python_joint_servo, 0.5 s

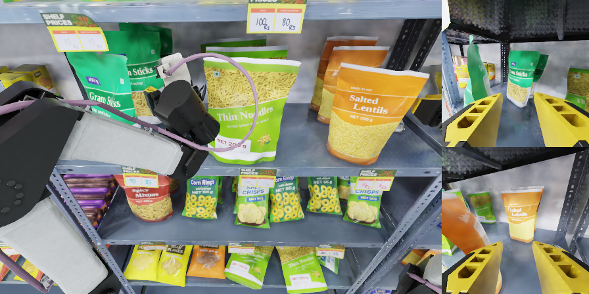R joints -44 84 48 34 -68 0, 368 -421 175, 91 41 -2, 41 -91 -4, 45. L joints -39 88 44 75 -74 23, 358 195 214, 79 60 14, 59 -80 12, 47. Camera -137 47 427, 79 3 -62, 2 -100 -1
right.servo_j([-0.765, 1.471, 0.838, 0.588, -1.187, 0.002])
right.gripper.move(0.045)
left.servo_j([-0.682, 1.542, 0.776, 1.305, -1.296, 0.405])
left.gripper.move(0.047)

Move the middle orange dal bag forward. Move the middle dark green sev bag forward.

right.servo_j([-0.621, 1.618, 0.985, 0.649, -0.943, 0.007])
right.gripper.move(0.057)
left.servo_j([-0.528, 1.644, 0.950, 1.039, -1.166, 0.191])
left.gripper.move(0.042)
